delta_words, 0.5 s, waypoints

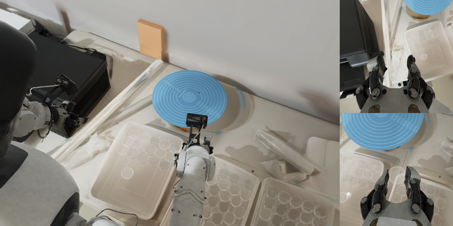R 100 978 588, 11 67 74, 99 -1 -14, 43. L -309 869 631, 45 71 54, 77 0 -64, 57. Camera 1108, 0 81 59, 100 0 0

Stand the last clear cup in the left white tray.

R left 118 down 2 near 68 cw 4 close 7 L right 0 tipaway 0 open 1
